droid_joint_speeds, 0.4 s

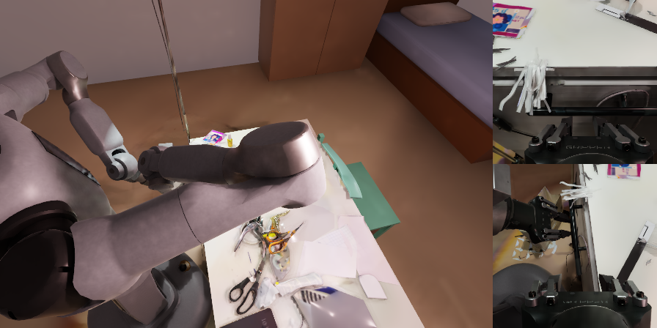R joints -146 -67 83 130 134 -19 49, 277 -1 504, 18 21 -96, 76 -65 -1, 52. L joints 2 -41 105 -114 -81 -9 -42, 341 99 342, 53 -36 -77, -56 -83 0, 29. Camera 116 -453 1260, 44 40 -81, 67 -74 0

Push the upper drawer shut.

[0.00, 0.00, 0.00, 0.00, 0.00, 0.00, 0.00, 0.48, -0.02, 0.13, 0.01, -0.13, 0.08, 0.05, -0.03, 0.71]
